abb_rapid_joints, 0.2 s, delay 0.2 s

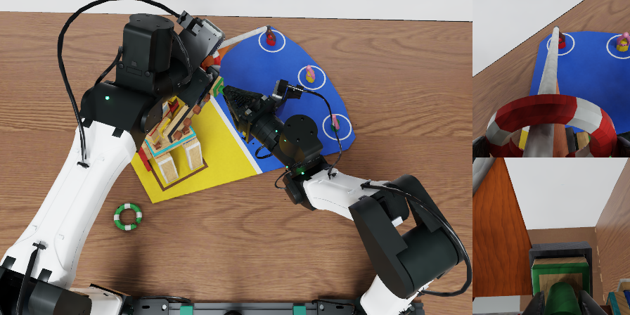R joints 30 106 45 61 -15 91, 413 34 200, 71 70 0, 0 1 -100, 18. L joints -19 88 84 -31 10 20, 424 84 296, 71 -41 -58, -60 -78 -17, 60. Camera 15 40 893, 36 -3 -93, 0 -100 3
T_ROB_R: MoveAbsJ [30.2,106.1,44.8,61.4,-15.0,91.4], vmax, fine, tool0;
T_ROB_R: g_MoveTo 17.7;
T_ROB_L: MoveAbsJ [-18.8,88.1,83.8,-31.4,10.1,19.7], vmax, fine, tool0;
T_ROB_L: g_MoveTo 60.0;

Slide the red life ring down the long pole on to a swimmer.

T_ROB_R: g_MoveTo 15.6;
T_ROB_L: MoveAbsJ [-18.8,89.1,84.9,-31.3,10.5,20.2], vmax, fine, tool0;
T_ROB_L: g_MoveTo 19.6;
